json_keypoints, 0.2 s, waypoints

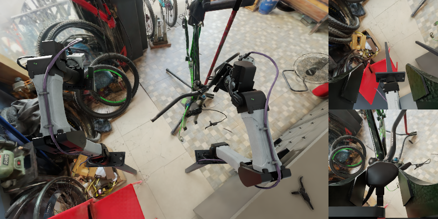R 296 -292 1358, 87 -13 -47, -30 -91 -31, 62. L 277 350 1324, 46 -2 -89, -3 -100 1, 87. Camera -138 -6 1908, 45 -3 -89, -3 -100 1
{"right": {"points": [191.0, -276.7, 1414.0, 308.1, -254.9, 1370.4, 283.8, -329.1, 1345.3]}, "left": {"points": [222.4, 352.7, 1430.4, 275.4, 296.5, 1324.1, 278.7, 403.5, 1323.0]}}

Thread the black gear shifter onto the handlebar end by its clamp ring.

{"right": {"points": [189.7, -251.5, 1411.6, 301.8, -235.7, 1366.7, 296.9, -276.5, 1359.4]}, "left": {"points": [222.3, 352.7, 1430.4, 275.3, 296.5, 1324.1, 278.6, 403.4, 1323.1]}}
